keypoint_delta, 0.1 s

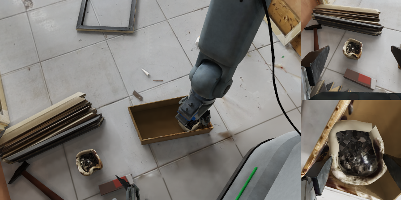R 149 809 262, 0 100 0, -73 0 69, 74. L -116 612 12, -56 56 61, 74 1 67, 86. Camera 864, 0 93 38, 100 0 0

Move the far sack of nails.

R506471512495500501504500498 L493504507500506494506506501
